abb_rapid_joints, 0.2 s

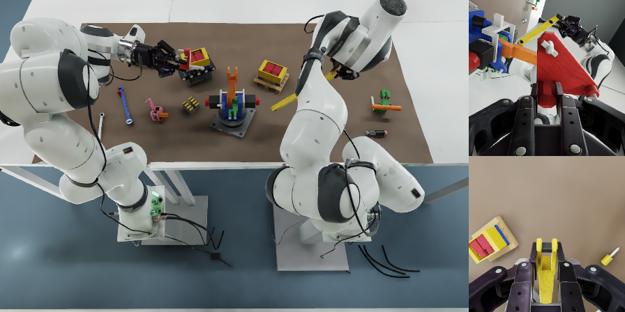R joints -56 -71 48 -148 54 100 28, 389 -340 229, 27 5 -96, -84 -48 -26, 22. L joints 28 -5 -23 -136 -71 75 25, 387 206 270, -25 -96 -8, 32 -16 93, 23. Camera -294 6 982, 42 2 -91, 1 -100 -2
T_ROB_R: MoveAbsJ [-55.8,-70.6,47.7,-148.0,54.3,99.6,28.1], vmax, fine, tool0;
T_ROB_R: g_MoveTo 21.5;
T_ROB_L: MoveAbsJ [28.1,-5.4,-23.5,-136.0,-71.0,74.9,24.6], vmax, fine, tool0;
T_ROB_L: g_MoveTo 22.8;

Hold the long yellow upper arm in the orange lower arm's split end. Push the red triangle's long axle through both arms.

T_ROB_R: MoveAbsJ [-55.1,-63.5,46.1,-142.8,51.9,99.5,16.2], vmax, fine, tool0;
T_ROB_R: g_MoveTo 0.0;
T_ROB_L: MoveAbsJ [27.3,-15.0,-23.2,-144.3,-76.9,71.6,37.7], vmax, fine, tool0;
T_ROB_L: g_MoveTo 0.4;
